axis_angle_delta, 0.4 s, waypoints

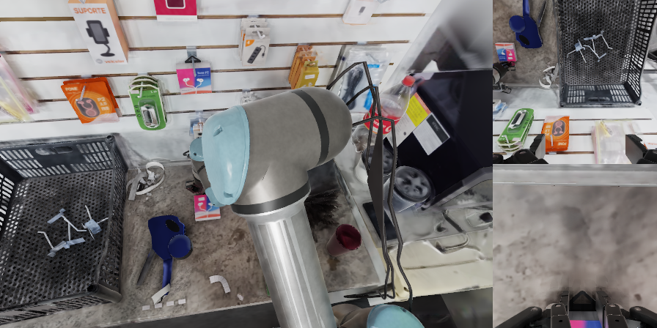R 521 -8 15, 6 0 -100, 0 -100 0, 33. L 380 363 623, 49 1 -87, 0 100 0, 88. Camera 59 -2 930, 52 -16 -84, -16 -98 9

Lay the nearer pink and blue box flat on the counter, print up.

right position: 0.1 0.1 2.6; gripper: 6.2
